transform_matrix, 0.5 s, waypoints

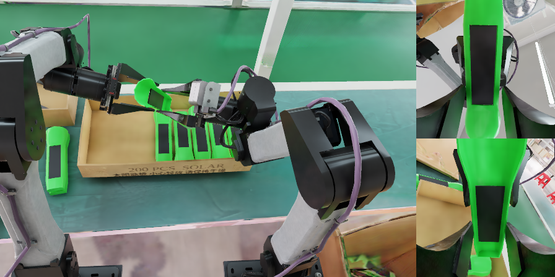R 324 21 198, 17 98 7, 81 -18 55, 41. L 316 50 220, -2 -95 -30, 81 -19 55, 47. Camera -124 3 718, 56 -11 -82, -6 -99 9
right matrix: -0.553 0.815 0.174 0.324 0.038 -0.183 0.982 0.021 0.832 0.550 0.070 0.198; gripper: 0.041
left matrix: 0.585 0.811 -0.018 0.316 0.233 -0.189 -0.954 0.050 -0.777 0.554 -0.300 0.220; gripper: 0.047

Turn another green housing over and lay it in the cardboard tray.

right matrix: -0.552 0.815 0.175 0.324 0.040 -0.185 0.982 0.021 0.833 0.549 0.070 0.197; gripper: 0.058
left matrix: 0.584 0.812 -0.018 0.316 0.233 -0.189 -0.954 0.050 -0.778 0.553 -0.299 0.219; gripper: 0.028
